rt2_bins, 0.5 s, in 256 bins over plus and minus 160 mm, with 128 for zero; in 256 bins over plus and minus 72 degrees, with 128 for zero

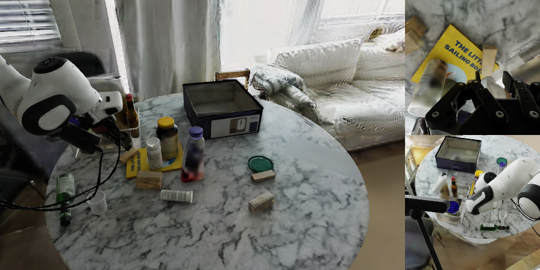R 603 78 70, 39 2 -92, -5 100 0, 44. Camera 224 -512 566, 67 47 -57, 58 -82 1

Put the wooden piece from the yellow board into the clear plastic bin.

0 126 129 110 128 128 128 134
